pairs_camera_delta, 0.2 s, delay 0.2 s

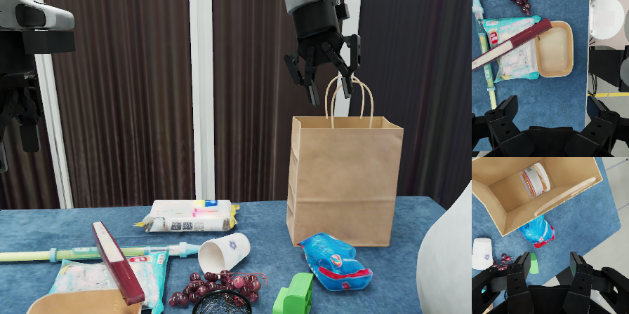R 171 -115 734, 23 97 9, 85 -16 -50, 50. L -287 -1 529, 1 96 28, 4 28 -96, 85. Camera 462, 0 -95 -32

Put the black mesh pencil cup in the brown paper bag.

R: position x=-26 y=+31 z=-22 rotation rx=-2.3 ry=+7.1 rz=-0.5 grip=+1
